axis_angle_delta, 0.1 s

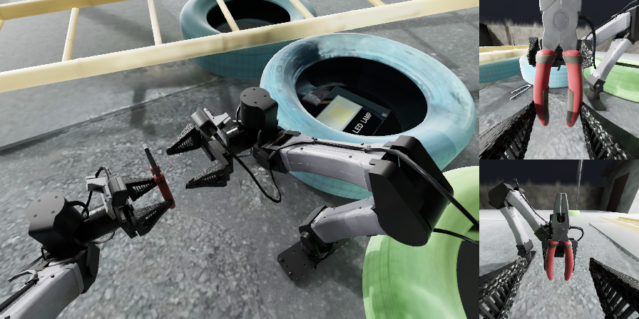R 226 -34 279, -1 100 -1, 100 1 -1, 94. L 228 23 223, -1 -100 -1, -100 0 2, 63. Camera -91 25 709, 51 -31 -80, -52 -85 0

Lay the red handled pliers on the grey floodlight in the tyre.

right position: 1.0 2.2 0.1; rotation: 0.01 -0.03 -1.00 3.0
left position: 0.0 0.0 0.0; rotation: 0.12 0.99 -0.07 0.1; gripper: 2.2
